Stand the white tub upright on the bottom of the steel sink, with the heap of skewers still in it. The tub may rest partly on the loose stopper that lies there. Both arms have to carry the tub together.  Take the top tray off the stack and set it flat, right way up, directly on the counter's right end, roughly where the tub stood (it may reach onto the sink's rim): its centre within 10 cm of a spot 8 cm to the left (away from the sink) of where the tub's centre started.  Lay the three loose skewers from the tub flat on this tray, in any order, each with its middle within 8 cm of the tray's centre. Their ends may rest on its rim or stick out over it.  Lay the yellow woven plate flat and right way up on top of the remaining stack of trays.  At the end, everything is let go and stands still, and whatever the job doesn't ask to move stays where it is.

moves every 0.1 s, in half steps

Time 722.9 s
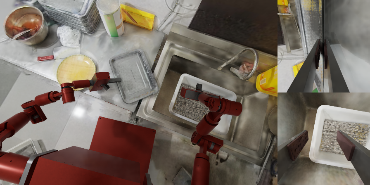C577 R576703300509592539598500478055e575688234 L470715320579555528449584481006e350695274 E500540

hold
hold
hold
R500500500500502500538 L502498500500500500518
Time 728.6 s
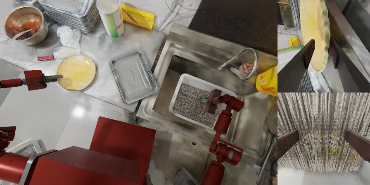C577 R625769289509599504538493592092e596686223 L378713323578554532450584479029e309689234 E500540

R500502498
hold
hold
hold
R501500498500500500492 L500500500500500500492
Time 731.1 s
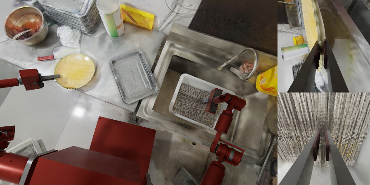C577 R624763289510599503537493593009e597686222 L377707323580550533455587479006e309689234 E500540

R498460500 L502452500506500492495
R498460498 L502456500505502493495
R498478498 L502474502505502495495e510506506
R500496500 L502492502e511510504
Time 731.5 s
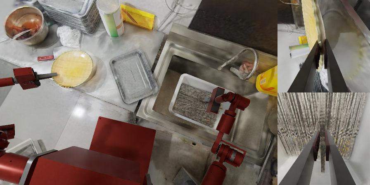C577 R624757289510599503536493593009e598686222 L377700323582545534459589481006e309689234 E500540

hold
L500496500
L500496500
L502496500
L502496502
L502496502
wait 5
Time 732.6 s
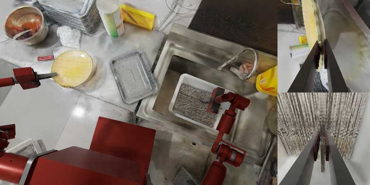C577 R624757289510599503537493593009e598686222 L377700323582545535459589481006e310690234 E500540

hold
hold
R495470497 L493476506500496500495
R490440494 L487454513500492500495
R483418496 L481438525502488500495
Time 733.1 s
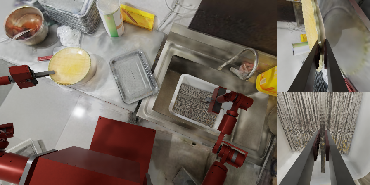C577 R622748288510599503537494593009e600685222 L376693325581545538460589480006e308688236 E500540

R475402498504498499491 L479426534502482498495
R463404508508492500491 L483428549502478498495
R450408514511488502492 L485436559502476500495e498482535
R439416522515486501492 L489444568502472502495e501484541
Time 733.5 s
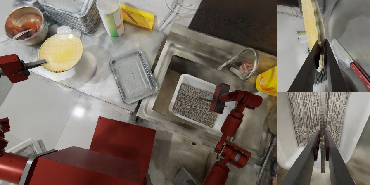C577 R613728290509599510531487594009e601682223 L372679336573544552465590473006e307683242 E500540

R433424530515484501492 L495448575502468502495
R427428531515482501492 L497452577502468500495
R423426532516482500492 L497452577502468500495
R417436533515482501492 L503456575502466502495e738552626
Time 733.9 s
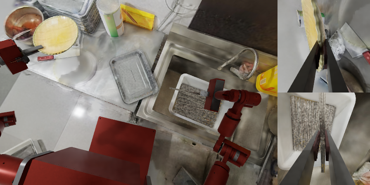C577 R597713297507597523518476595009e596677226 L369670353559545567471590467006e319682253 E500540

R412444536513482503492 L509460576502466502495e758542634
R408456535513484501492e454496531 L530468579497468495495e660498593
R404466536513484501492e446504535 L525472576501474496495e561484544
R400480538509482502492 L516488570502476500495
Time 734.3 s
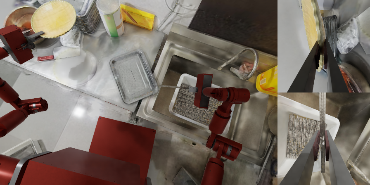C577 R577705304502595532507468594009e586676231 L374665369543544579479590461006e353686272 E500540

R400490538508482500492 L520494569500478500495
R398494538508484500492 L525498566500480500495
R398498538506484501492 L525500564500480500495
R398498538506484501492 L523502564500480502495
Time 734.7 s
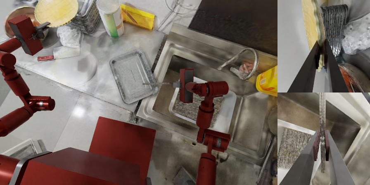C577 R555704313497593537495463593009e575676237 L379665384530545584486589458006e364683277 E500540

R395498536506484501492 L523500564502480502495
R395498536506484501492 L527500564500480500495
R398498538506484501492 L525500564500480500495
R398498538506484501492 L523498564502482502495
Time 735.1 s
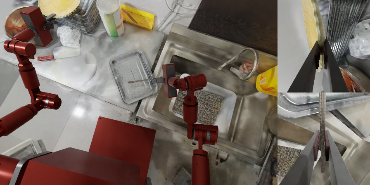C577 R533704321492591541485458590009e563674242 L384667398517545588492589456006e375678281 E500540

R395498536507484503492e430490516 L525502564500482500495
R395496536509484502491e431488512 L525498564500480500495
R395498536506484501491 L525498564500480502495
R415504530506486499491 L521502555500484502495e516462523
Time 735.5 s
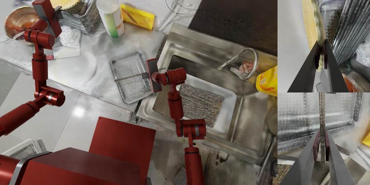C577 R511704329486589544475454585009e550671245 L390668412504545589499589455006e384670286 E500540

R430506524506488501491 L516508543500488500495e503470520
R456518514502494502491 L508516527500492500495
R477526507500496500491 L505526513
R491530504 L501530506498498500495
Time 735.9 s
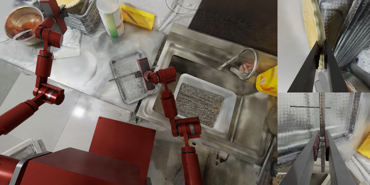C577 R503708332484588545471452583009e545670245 L391673417499546589501589454006e384667288 E500540

R496532501 L500532502
R498518500 L500518502e485506499
L500504500e486502503
hold
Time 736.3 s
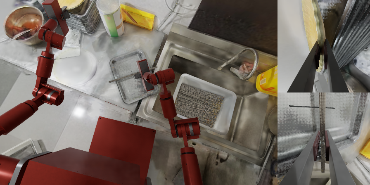C577 R502712332484588545471452583009e545672244 L392675417499546589501589454006e383668287 E500540

hold
hold
R500498500500500500517 L498500500500500500521
R500500500500500500517 L498500500500500500521
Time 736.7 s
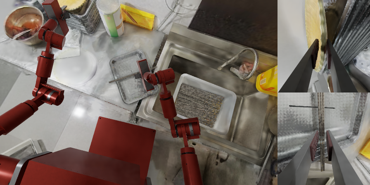C577 R502712332484588545471452583020e545672244 L392676417499546589501589454020e383668287 E500540

R500500500500500500511 L500500500500500500513
hold
R503482495 L499498478494500501500
R504468491 L499496453488500501500
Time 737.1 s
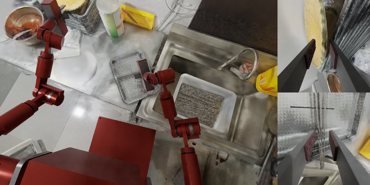C577 R502710332484588545471452583025e545672244 L391675415499547588501588453026e383668287 E500540

R505462487 L500494447488500501500
R507460484 L502492446488500501500e490510494
R511448475 L501472434492500500500e488516492
R514436462 L499458422
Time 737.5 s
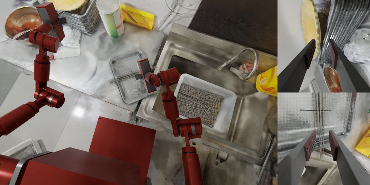C577 R504699326484588545471452583025e547670246 L392670400499554584502584446026e383672285 E500540

R512440464 L502460430
R511448469 L502464438
R506470482 L501480467e487504499
R501492496 L500498492e482502504
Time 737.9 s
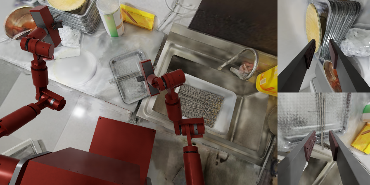C577 R506690321484588545470452582025e548668247 L393663390499554584501584446026e383674283 E500540

L500500498
hold
hold
hold
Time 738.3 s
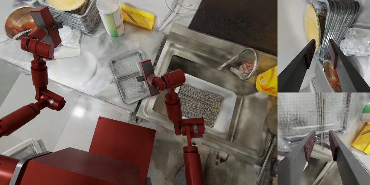C577 R506691321484588545471452583025e548668247 L392664390499554584501584446026e382674283 E500540

hold
hold
hold
hold
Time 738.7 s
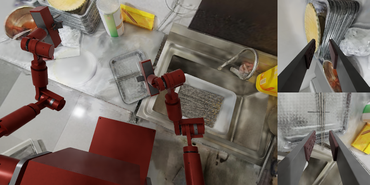C577 R506691321484588545471452583025e548668247 L392664390499554584501584446026e382674283 E500540

hold
hold
hold
hold
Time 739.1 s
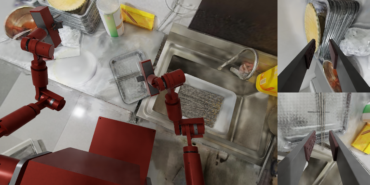C577 R506691321484588545471452583025e548668247 L392664390499554584501584446026e382674283 E500540

done
